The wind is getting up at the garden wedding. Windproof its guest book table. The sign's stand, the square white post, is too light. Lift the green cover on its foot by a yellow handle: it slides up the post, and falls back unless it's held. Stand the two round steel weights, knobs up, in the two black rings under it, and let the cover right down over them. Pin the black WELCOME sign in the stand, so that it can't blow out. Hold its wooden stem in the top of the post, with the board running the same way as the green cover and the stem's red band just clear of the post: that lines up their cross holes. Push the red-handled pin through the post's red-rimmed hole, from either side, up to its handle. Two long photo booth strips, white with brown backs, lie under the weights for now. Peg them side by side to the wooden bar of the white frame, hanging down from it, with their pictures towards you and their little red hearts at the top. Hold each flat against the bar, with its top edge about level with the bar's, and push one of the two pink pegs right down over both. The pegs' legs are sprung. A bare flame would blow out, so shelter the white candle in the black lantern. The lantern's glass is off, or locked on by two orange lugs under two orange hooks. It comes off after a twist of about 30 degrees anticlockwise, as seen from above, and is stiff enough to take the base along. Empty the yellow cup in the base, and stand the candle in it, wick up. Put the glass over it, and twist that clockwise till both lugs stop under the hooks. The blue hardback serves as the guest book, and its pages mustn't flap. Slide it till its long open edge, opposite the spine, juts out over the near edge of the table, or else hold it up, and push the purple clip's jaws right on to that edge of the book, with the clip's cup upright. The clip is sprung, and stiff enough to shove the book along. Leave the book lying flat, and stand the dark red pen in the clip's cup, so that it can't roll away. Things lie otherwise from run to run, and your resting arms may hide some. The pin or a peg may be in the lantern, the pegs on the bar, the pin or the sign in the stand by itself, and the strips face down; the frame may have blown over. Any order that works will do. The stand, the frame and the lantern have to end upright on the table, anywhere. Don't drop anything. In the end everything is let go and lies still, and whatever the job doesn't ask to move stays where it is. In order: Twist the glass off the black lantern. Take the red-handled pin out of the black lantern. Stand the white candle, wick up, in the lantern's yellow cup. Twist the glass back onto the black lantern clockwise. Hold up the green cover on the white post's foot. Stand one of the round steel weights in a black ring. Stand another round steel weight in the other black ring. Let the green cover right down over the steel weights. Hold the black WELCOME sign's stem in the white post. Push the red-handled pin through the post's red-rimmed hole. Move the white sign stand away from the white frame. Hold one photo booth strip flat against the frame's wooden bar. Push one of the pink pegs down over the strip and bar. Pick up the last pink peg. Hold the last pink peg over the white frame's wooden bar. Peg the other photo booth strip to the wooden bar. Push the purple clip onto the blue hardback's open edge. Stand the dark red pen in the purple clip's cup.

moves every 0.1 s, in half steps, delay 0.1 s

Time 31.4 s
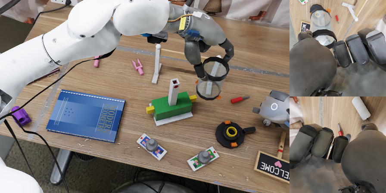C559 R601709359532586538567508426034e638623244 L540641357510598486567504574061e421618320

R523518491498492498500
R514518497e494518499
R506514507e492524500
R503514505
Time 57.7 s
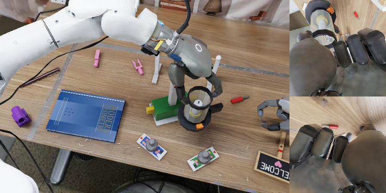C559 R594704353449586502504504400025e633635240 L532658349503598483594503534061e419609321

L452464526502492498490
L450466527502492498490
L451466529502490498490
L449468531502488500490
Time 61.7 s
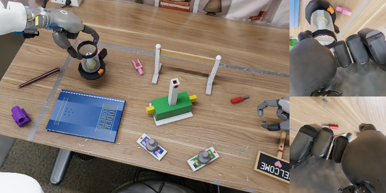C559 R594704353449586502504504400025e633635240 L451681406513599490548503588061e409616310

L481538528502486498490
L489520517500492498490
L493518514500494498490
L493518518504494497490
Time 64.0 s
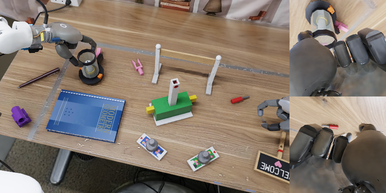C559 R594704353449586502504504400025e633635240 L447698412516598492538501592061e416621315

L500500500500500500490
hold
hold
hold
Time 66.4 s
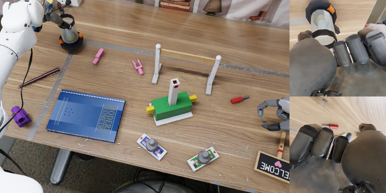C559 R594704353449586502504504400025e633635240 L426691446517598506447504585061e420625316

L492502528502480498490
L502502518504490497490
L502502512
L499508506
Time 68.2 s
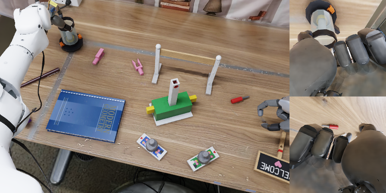C559 R594704353449586502504504400025e633635240 L425698450517598509439504579061e428627320

hold
hold
hold
hold
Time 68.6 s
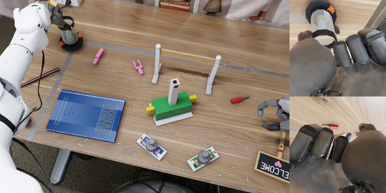C559 R594704353449586502504504400025e633635240 L425698450517598509439504579061e429627321

L500506500
L500512502
L500516502
L500516502
L498516502500502500490
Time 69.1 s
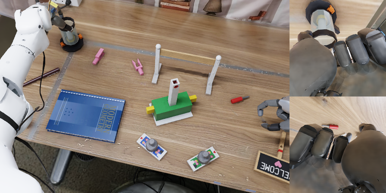C559 R594704353449586502504504400025e633635240 L425700451518598509439504579061e430627321

L498510500
L498506498
L499506496
L499506496
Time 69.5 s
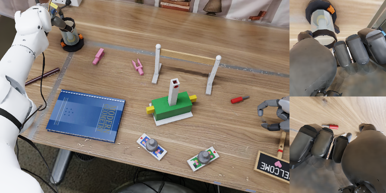C559 R594704353449586502504504400025e633635240 L425701451518598510439503580061e432626322

L499506496
L497506496
L497506496
L497506496
L498504498
hold
L500500500
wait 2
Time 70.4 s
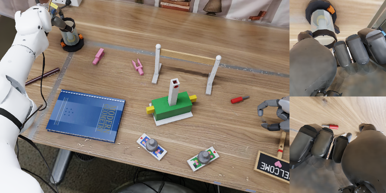C559 R594704353449586502504504400026e633635240 L425701451518598509440503580061e432626322

hold
L500500500500500500518
L500500500500500500518
L500500500500500500515
hold
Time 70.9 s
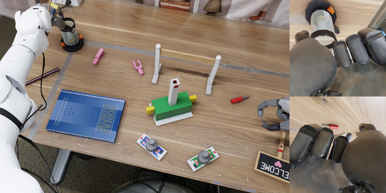C559 R594704353449586502504504400026e633635240 L425701451518598509439503580072e432626322

hold
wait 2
R484500511 L496470499
R466500521500496500500 L491440496
R467496517 L489448498
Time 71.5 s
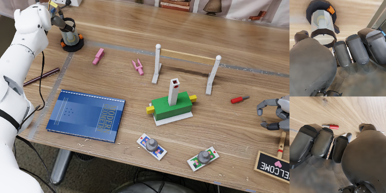C559 R592704354450586502504504400026e633636240 L425698451518598509440504580073e429626321

R468494521 L503468483505502495500
R463498528500498500500 L519478461506504491500
R447496531500494502500 L520492449506504491500
R450496533500494502500 L524504446505502493500
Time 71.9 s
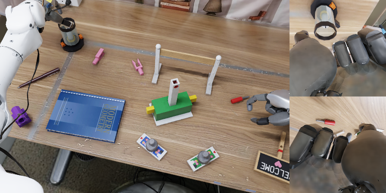C559 R585704358449586500506504400026e630639244 L426690447522597512441503580073e419627314

R454494534 L527514445505504493500
R454496532502496500500 L530514449505504493500
R451496531502494500500 L524514448505502493500
R451496531 L528514447505504493500
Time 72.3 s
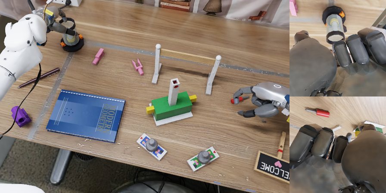C559 R576703364449586499509504401026e627643250 L432692437528595516442504582073e411630304

R455496532500496500500 L528514447505504493500
R454494532500494500500 L528514447505502493500
R452494534 L528512447505502493500
R454494534500496500500 L528514447503504493500
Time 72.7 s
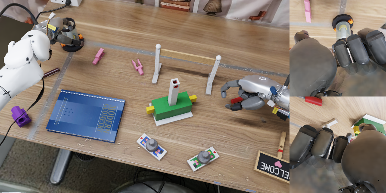C559 R567703371449586497512504401026e623645257 L438693427534592519444503583073e405632295

R453494530500494500500 L526512448503504493500
R454492532 L526512448504504491500
R454490534502494500500 L528512447504504491500
R454492532500494500500 L527512445505502493500
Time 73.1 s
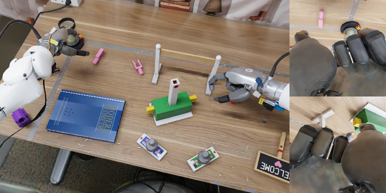C559 R557702377449586496515504401026e618647264 L444695418540589521446504584073e401632287

R460506525 L530510447505502493500
R465522517500496500500 L529512445505504493500
R473542508 L530512447505504493500e491512455
R476548503 L530512447505504493500e493516455
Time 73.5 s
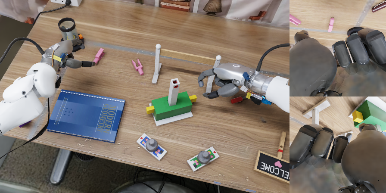C559 R550705381449586494518504402026e613648270 L450696408545586524448503585073e398632280

R487532499 L532510446504504491500
R493510497 L529510445504504491500
L530510447504502491500
L532512446502502491500
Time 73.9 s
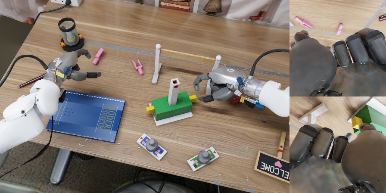C559 R548710381450586494518504402026e611649272 L456698398550582527450503586073e396634272

L534510446502504491500
L532508446504504491500
L530510447504504491500
L532510446504504491500
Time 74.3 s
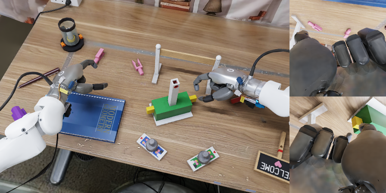C559 R548710381450586494518504402026e611649272 L462699388555578528452503588073e395635265

L532510446504502491500
L532510446504502491500
L532510446504504491500
L532508446504504491500
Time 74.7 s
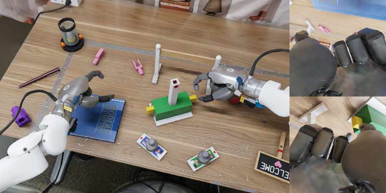C559 R548710381449586494518504402026e611649272 L468700378560574530453502588073e395637258

L531510444504502491500
L531512444502502491500
L531512444502504491500
L532508446504504491500
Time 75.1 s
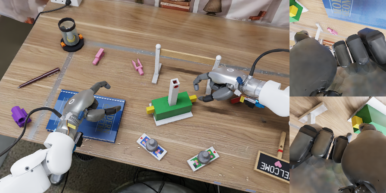C559 R548710381449586494518504402026e611649272 L474702369565569532455501589073e396638252

L531510444504504491500
L533512444502502491500
L531512444502502491500
L533508444504504489500
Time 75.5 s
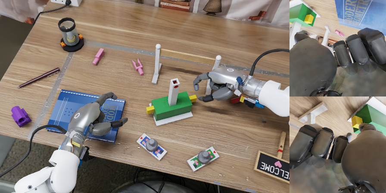C559 R548710381449586494518504402026e611649272 L480703359569564533457500590073e397639246

L531508444504504489500
L527512445502502491500
L527512445502502491500
L530510447502502491500
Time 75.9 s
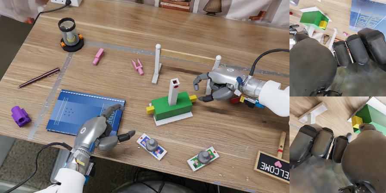C559 R548710381449586494518504402026e611649272 L486703348574558534459499591073e398641242

L530512447502502491500
L530510449504504491500
L520510467e516514470
L517514476501502496500e523520471
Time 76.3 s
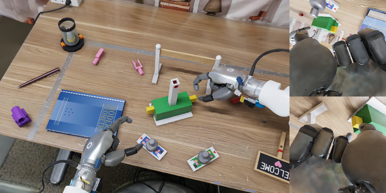C559 R548710381449586494518504402026e611649272 L492705339578553534461498592073e400643238

L518514480503500493500
L519516482
L517516494
L515514503
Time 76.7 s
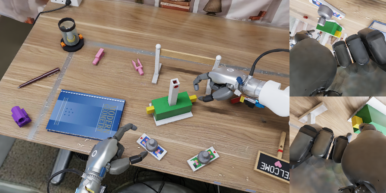C559 R548710381449586494518504402026e611649272 L495708335579550534462498592073e404646234

L511512506e522520489
L511510506e522518487
L506508507
L507508507
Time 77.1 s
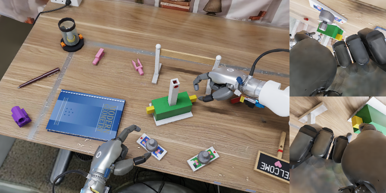C559 R548710381449586494518504402026e611649272 L498711336580550534462498592073e408650232

L511510506
L507506503
hold
hold
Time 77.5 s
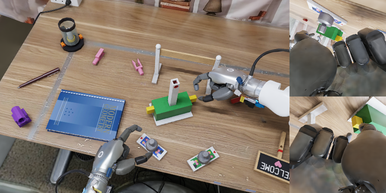C559 R548710381449586494518504402026e610649272 L499712336579550534461498592073e409651233

hold
R498504500 L507500503502500498462
R494510499 L511504506502500500462
R493514497 L514506507500500500488
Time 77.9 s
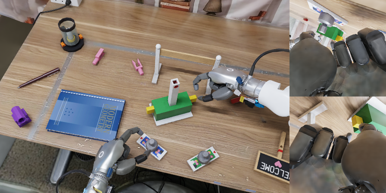C559 R547710381449586494518504402026e610649272 L500712336580550534462498592043e410652233

R493514497 L512506508
R495516497 L512506508
R493516495 L511506506
R493516495 L513506505e517512494
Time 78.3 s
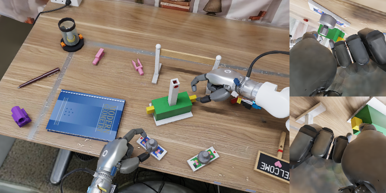C559 R546712381449586494518504402026e609650273 L502713338580549534462498592034e412654234

R493516495 L514508507e519514494
R495518495 L510506510
R495518495 L508504511
R493516495 L512504508
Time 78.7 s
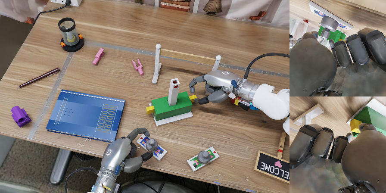C559 R545714381449586495518505402026e608650273 L505715339580550534462498592034e415656233

R493516495 L513506505
R495516495 L511506506
R497512495 L507504503
R499508496
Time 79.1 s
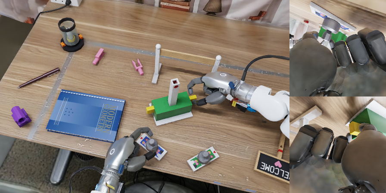C559 R543716381449586494518504402026e607651273 L507716340580549534462498592034e417658234

R499504496
R501504496
R502504498
R504506497
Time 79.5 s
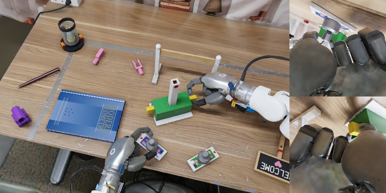C559 R543716381449586494518504402026e607651273 L507716340580549534462498592034e417658234

R502504498
hold
R500502498502500500473 L500500500502500500464
R500502498502500500473 L500500500502500500464
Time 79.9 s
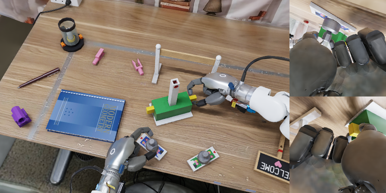C559 R543716380449586494518504402020e607651273 L507716340580549534461498592025e417658234

R502502500500500500489 L498502500500500500488
R502500500500500500489 L498502500500500500488
R500500500500502500489 L498502500500500500488
hold
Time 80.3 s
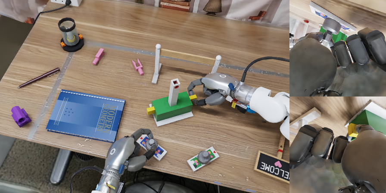C559 R543716380449586495518505402013e607651273 L507716340580549535462497592015e417658234

hold
hold
hold
R502480500
R502460500
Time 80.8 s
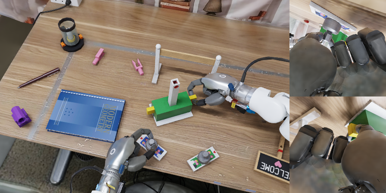C559 R543716380450586495518504402013e608651272 L507716340580549535462497592015e417658234

R499434504
R497420507
R497424507
R497424507 L500470500
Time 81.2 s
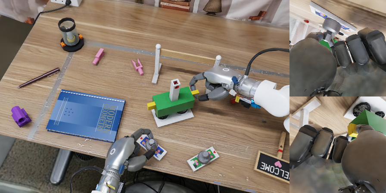C559 R544706380450586494518503402013e611650270 L507716340580549535462497592015e417658234

R499422504 L500440500500496500490
R499436504 L506446521502492498490
R499456504 L513472542504488497490
R499476504 L514492556504486497490
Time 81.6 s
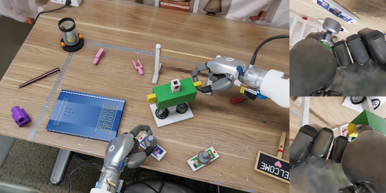C559 R544695380450586494518504402013e614648268 L506711341578551536459498591015e416656232

R499484504 L518492560504488497490
R499490504 L516494560504488497490
R499490504 L515492562505488497490
R499490504 L519490561505486497490
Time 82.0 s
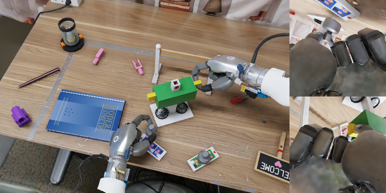C559 R544693380450586494518504402013e615648268 L507713353574551544449498586015e424663236

R499490504 L523490561504486497490
R499492504 L529486553503492495490
R500496502 L528484545504498497490
L524484538
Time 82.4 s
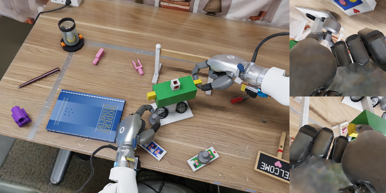C559 R543692380449586495518504402013e615648268 L510715363570551550443498582015e433668242

L519484523
L518484519
L516488519
L516486519
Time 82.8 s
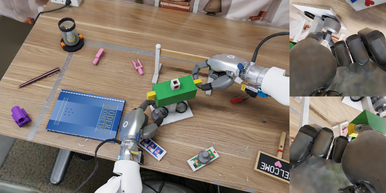C559 R543692380449586495518505402013e615648268 L513715368570551550443498582015e435669245

L516486517
L515486515
L515486515
L515486515
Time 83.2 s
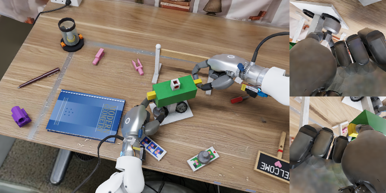C559 R543692380449586495518505402013e615648268 L514715371570551550443498582015e437670248

L513486512
L509486506
L509486502
L509486502
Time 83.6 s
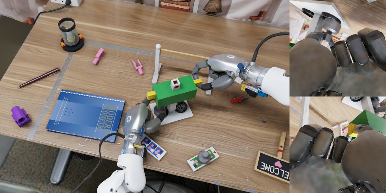C559 R543692380449586495518505402013e615648268 L515715372570551550443498582015e438670249

L509486502
L507488503
L504490501
L502494502
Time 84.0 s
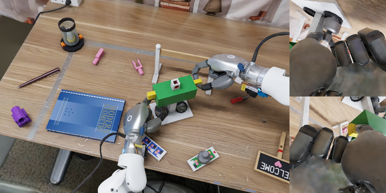C559 R543692380449586495518505402013e615648268 L516714372570550550443498582015e438670249

hold
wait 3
L502502500
L505504497
L505510497
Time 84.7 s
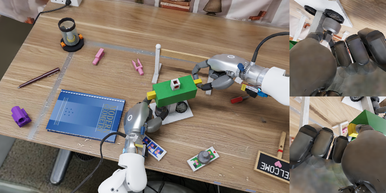C559 R543692380449586495518505402014e615648268 L516713372571549551443497582015e438671249

L502514500
L500516500
L500518500
L500512500
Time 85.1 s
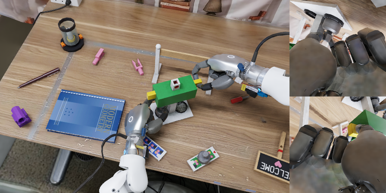C559 R543692380449586495518505402014e615648268 L517716372571549551443497582015e439671250

L498506500
hold
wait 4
L500502500498500500518
L500502500498500500518
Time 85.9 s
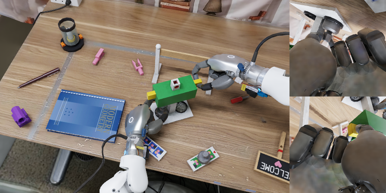C559 R543692380449586495518505402014e615648268 L517716372571549551443497582016e439671250

L498502500500500500512
hold
hold
hold
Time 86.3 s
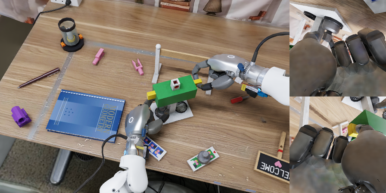C559 R543692380449586495518505402014e615648268 L517716372571549550443497582027e439671250

hold
L485490489
L469480478
L461478469
L459480468
